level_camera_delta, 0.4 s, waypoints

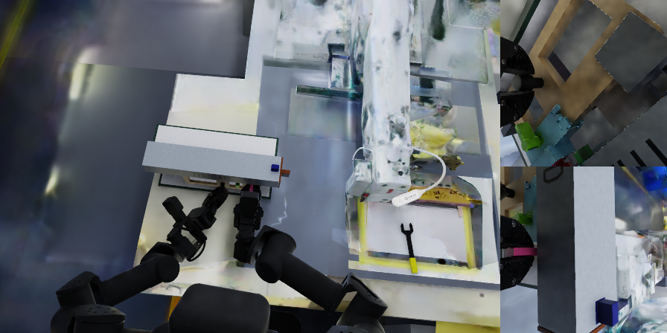R 19 1273 428, 9 53 84, 99 1 -12, 10. L -81 1357 447, 46 35 82, 69 -72 -9, 20. Camera 1441, 1 93 37, 100 -1 0

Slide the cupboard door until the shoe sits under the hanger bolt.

R505500500502494500490 L501500500500500500480
